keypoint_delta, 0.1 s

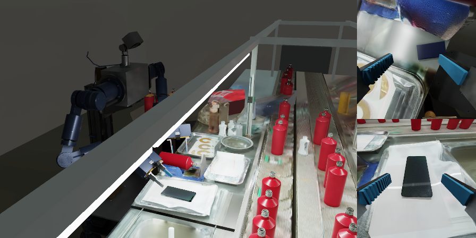R -62 807 1343, 76 56 -33, -41 2 -91, 89. L 7 833 1714, 10 92 -38, -99 10 -2, 81. Camera 881, 0 34 94, 100 0 0

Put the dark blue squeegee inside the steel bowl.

R500500500498500496502500504 L482508492492486478492503496
